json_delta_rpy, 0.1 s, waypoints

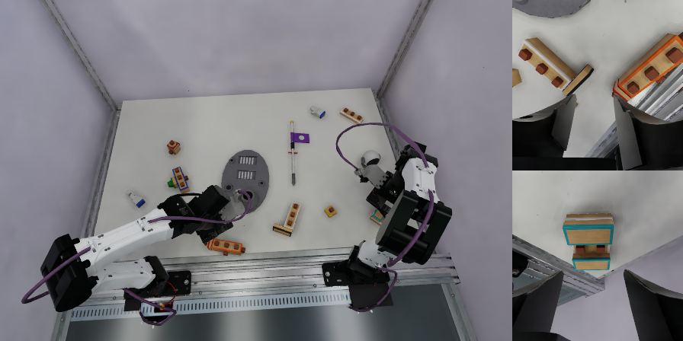R 175 -450 78, 0 0 -100, 72 -70 0, 84. L 153 139 85, 33 -25 -91, -88 -42 -20, 51. Camera -179 4 974, 50 -2 -86, -6 -100 -1

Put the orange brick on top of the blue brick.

{"right": {"position": {"x": -0.1, "y": 0.1, "z": -0.7}, "rotation": {"roll": 0.0, "pitch": 0.4, "yaw": 0.0}}, "left": {"position": {"x": -29.1, "y": -21.5, "z": 9.5}, "rotation": {"roll": 2.0, "pitch": 8.2, "yaw": -21.4}, "grip": 0.55}}
